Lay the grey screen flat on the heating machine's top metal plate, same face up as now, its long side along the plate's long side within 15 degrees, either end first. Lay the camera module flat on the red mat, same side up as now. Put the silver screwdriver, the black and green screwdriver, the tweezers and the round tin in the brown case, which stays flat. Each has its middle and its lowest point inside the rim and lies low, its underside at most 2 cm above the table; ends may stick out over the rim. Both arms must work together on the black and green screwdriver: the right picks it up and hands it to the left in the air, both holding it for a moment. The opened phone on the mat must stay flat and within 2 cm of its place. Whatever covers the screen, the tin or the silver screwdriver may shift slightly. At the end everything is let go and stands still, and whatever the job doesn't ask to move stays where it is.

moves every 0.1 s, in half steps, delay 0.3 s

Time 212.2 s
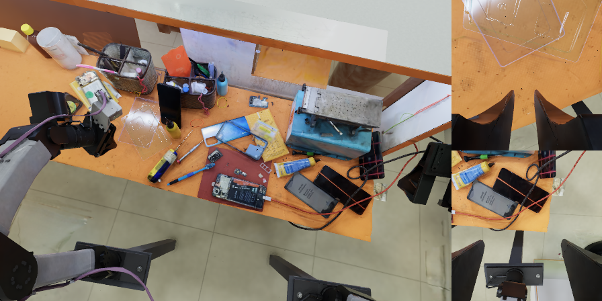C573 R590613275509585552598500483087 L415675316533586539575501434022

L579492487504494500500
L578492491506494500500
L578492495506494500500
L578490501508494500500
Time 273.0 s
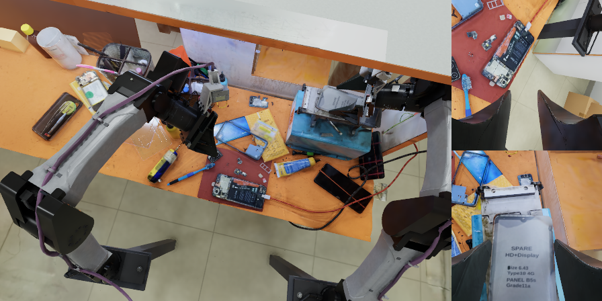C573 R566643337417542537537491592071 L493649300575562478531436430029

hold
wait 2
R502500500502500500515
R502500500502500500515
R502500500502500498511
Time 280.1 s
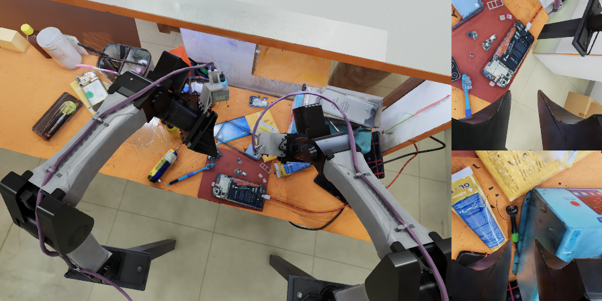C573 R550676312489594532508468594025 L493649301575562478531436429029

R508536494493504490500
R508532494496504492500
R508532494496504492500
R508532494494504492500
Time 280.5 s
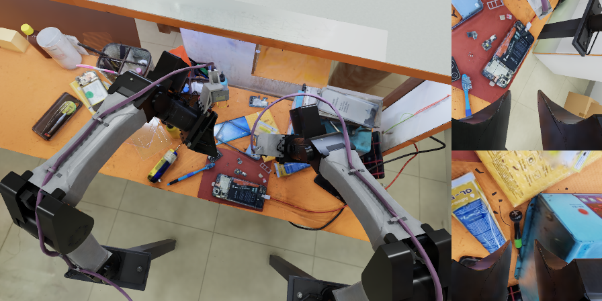C573 R550679312490595530508470595025 L493649301575562478531436429029

R508532492493504490500
R508528492494502492500
R506518494496502494500
R506508498
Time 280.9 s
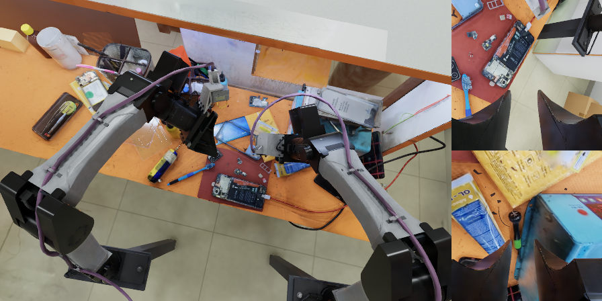C573 R550680312491595530508471595025 L493649301575562478531436429029

R502504500
hold
hold
hold
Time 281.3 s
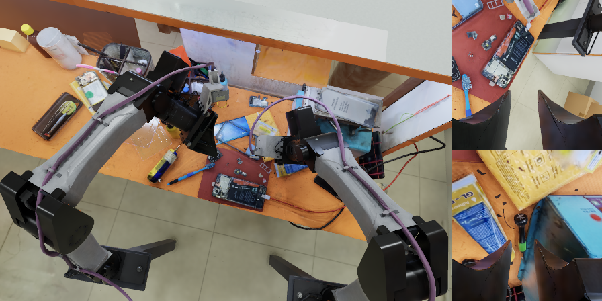C573 R551683311494596528508473596025 L493649301575562478531436429029

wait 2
R500512500
R500524502498502500500
R500540502
R500548506
R500540504
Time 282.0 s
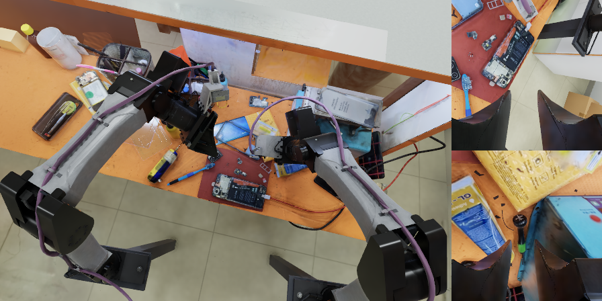C573 R551684312494596528508472596025 L493649301575562478531436429029

R500530502496500500500
R500514502
R502512500
R502512500
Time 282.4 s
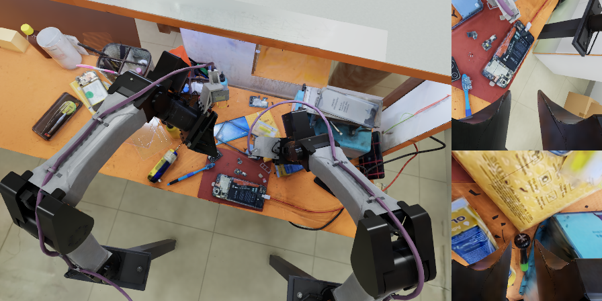C573 R551691313495596527509473596025 L493649301575562478531436429029

R502512500
R502512500496500500483
R502512500496500500483
R500510500498500500491
R500510500498500500492
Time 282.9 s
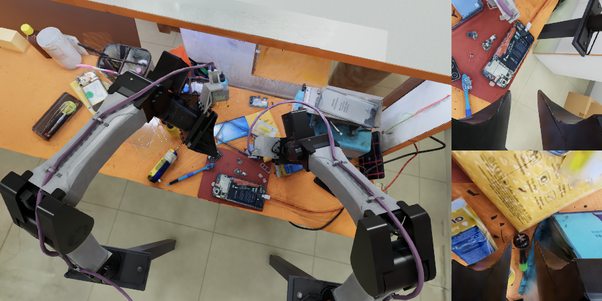C573 R551691313495596528509473596021 L493649301575562478531436429029

R500510500496500500492
R500510500
R500510498
R496462504508500506490
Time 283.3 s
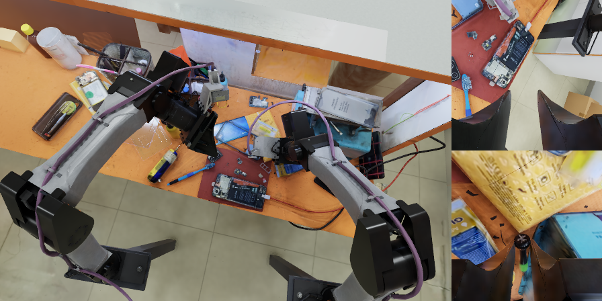C573 R551691313496596528509473596017 L493649301575562478531436429029

R495416512518500507490
R492400506512506505490
R490386501506512504490
R487378511506516504490
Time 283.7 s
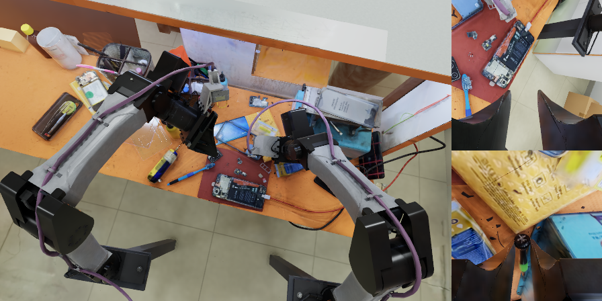C573 R551691314496596528509472596017 L493649301575562478531436429029

R483380513506518504490
R485404515510514503490
R491430517514510503490
R497450510512506501490
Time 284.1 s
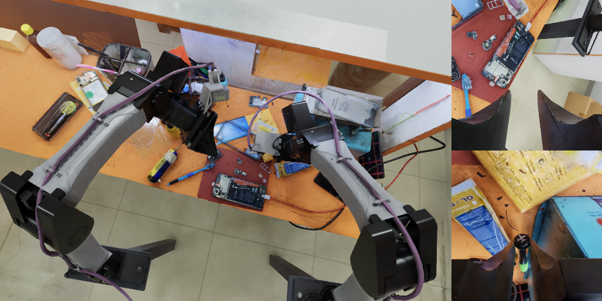C573 R551682311498598521513480597017 L493649301575562478531436429029

R496454506510502499490
R496454508512500499490
R497454510512500501490
R499458510512500501490
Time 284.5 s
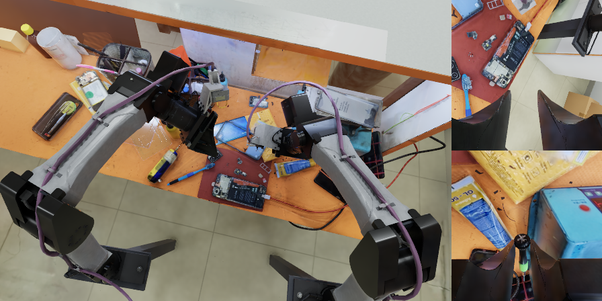C573 R550678312498598521518480596017 L493649301575562478531436429029

R498460508510500501490
R498468506508500502490
R500484504
hold
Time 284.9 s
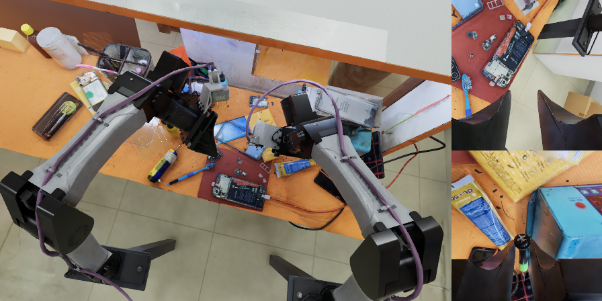C573 R549675312498597523518478596017 L493649301575562478531436429029

R500504498
R500504498
R500504498
R500504498
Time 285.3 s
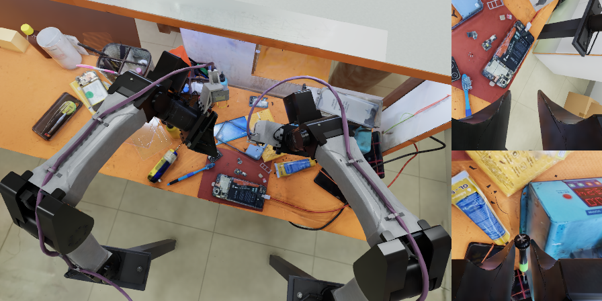C573 R549672313497596526519475595017 L493649301575562478531436429029

R500504498
R500504498
R500504498
R500504498
R500504498
R485486481
R470466462502498500490
R457450452
R447450453516490501490
R441466455522484499490
R460488466518486497490
R462500474520482497490
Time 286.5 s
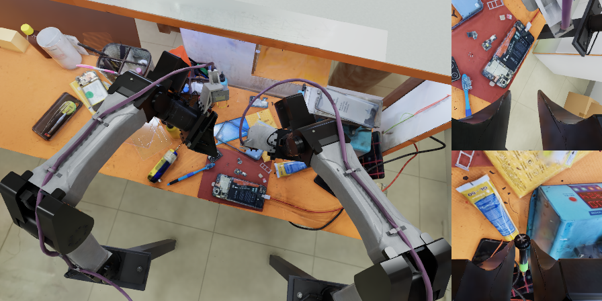C573 R543666308496596527515473595017 L493649301575562478531436429029

R461506480524480497490
R453504477528474494490
R444502473530468492490
R446500475532468492490
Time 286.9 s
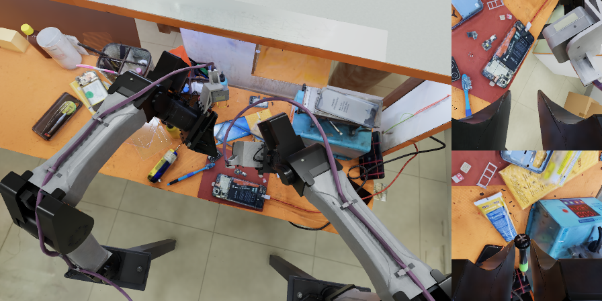C573 R533662303492592539506461592017 L493649301575562478531436429029

R451502477531468490490
R453502477531468490490
R453504477531468488490
R451504477531468488490
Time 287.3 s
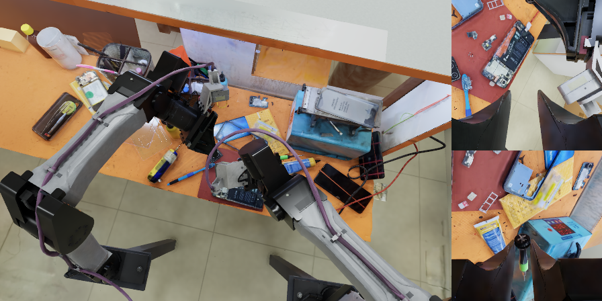C573 R521662299483583553491445583017 L493649301575562478531436429029

R451504479533468488490
R453504479533468488490 L512510495
R453504477533470488490 L525518490
R457504479531472488490 L527526486
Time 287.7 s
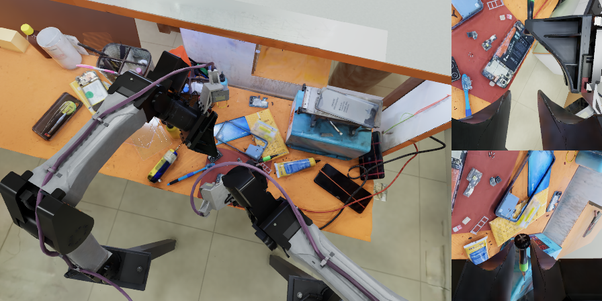C573 R509661295473572564476431568017 L493649301575562478531436429029

R465504480527474488490 L527530476492500504500
R475506485523480487490 L521528479492500504500
R489510491515486487490 L511524483494498506500
R492512492513490489490 L509526483494498506500
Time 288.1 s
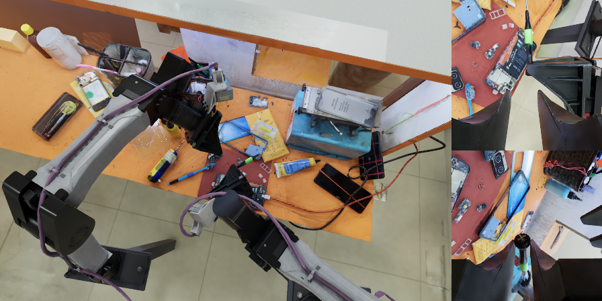C573 R498660292461560570466420549017 L496650302577561480530438427029

R492516494511490491490 L509524485494498506500
R490518493510490491490 L509522485494500504500
R492522492509490489490 L507522486494500504500
R492526492507492490490 L507524486494500506500
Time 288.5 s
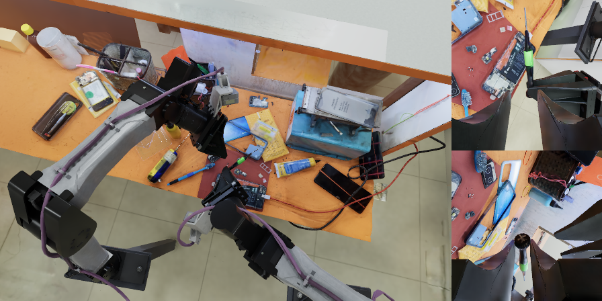C573 R494658290456553572461416538016 L499651301577561479530438428029

R492530492507492490490 L507526486494500506500
R492532492507492490490 L509526485494500506500
R498534494503494488490 L505526488494500506500
R504534496501498488490 L501526488494498506500
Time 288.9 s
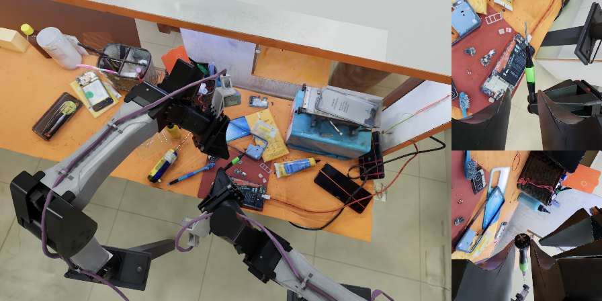C573 R491656289452548573460414530016 L501652300577561479530438428029

R508530500499500490490 L499526490494498506500
R508530500500500492490 L499524488492500506500
R508530500500500492490 L499520488494500504500
R508530500500500492490 L499520488494500504500
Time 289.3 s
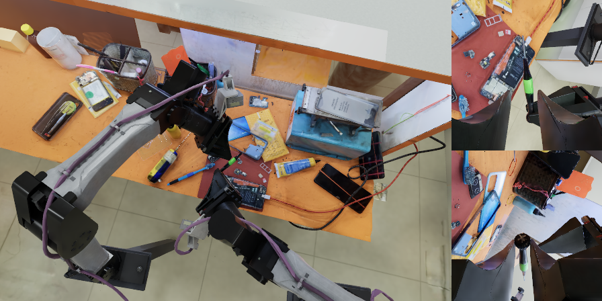C573 R489657288450547573458413527016 L502652300577561480530438428029

R508526500498500492490 L499518490494500504500
R504514500 L500510496
R502504502 L500506498
R502502502 L500506498
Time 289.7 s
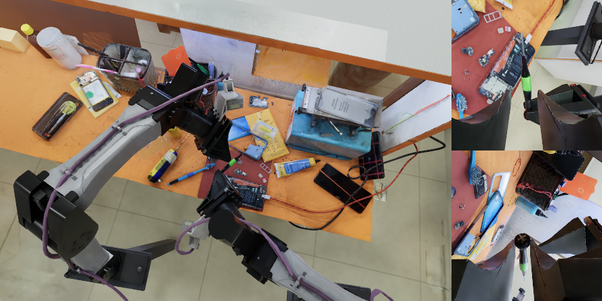C573 R490659288451548573455415527016 L501654299576561479531437429029

L500506498
L500506500
hold
hold
hold
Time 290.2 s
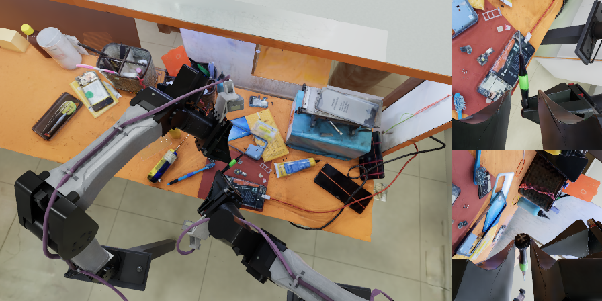C573 R490660288452549572454415527016 L501655298576562478531437429029

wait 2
L508508496
L512516493
L513518489
L513514489
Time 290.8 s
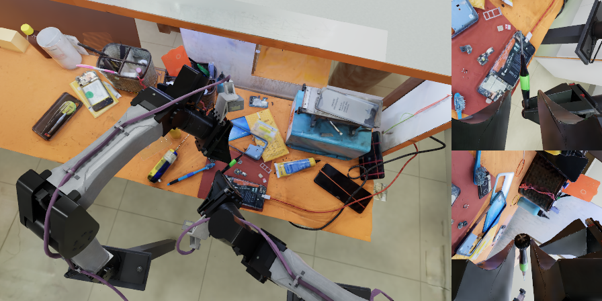C573 R490660288452549572454415527016 L501655298576562478531437429029

L514510493
L514508495
L512510495
L510510497
